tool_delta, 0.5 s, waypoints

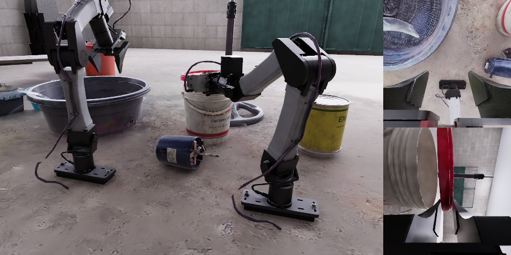R 100 202 1078, -32 3 95, -2 -100 2, 23. L -316 172 1119, 13 89 44, 96 -1 -27, 87. Camera 486, 0 35 94, 100 0 0

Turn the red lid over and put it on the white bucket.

R501476499502499500494
